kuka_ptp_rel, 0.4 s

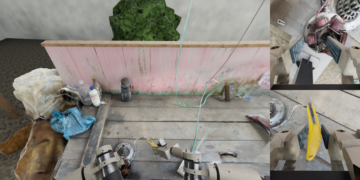R joints 137 -85 4 80 13 -61 -122, 472 -128 77, 50 27 -82, 49 -87 1, 26. L joints -99 -117 154 -78 16 100 -94, 356 104 65, 13 -1 -99, 50 -86 7, 46. Base. Camera 124 0 827, 75 0 -66, 0 -100 0

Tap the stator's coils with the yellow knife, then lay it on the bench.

R: PTP_REL {A1 -1.76, A2 1.16, A3 0.02, A4 -4.20, A5 -4.64, A6 6.17, A7 2.66}
R: GRIP(0.0)
L: PTP_REL {A1 -0.78, A2 0.54, A3 1.45, A4 -3.27, A5 -1.31, A6 3.39, A7 -0.65}
L: GRIP(46.9)
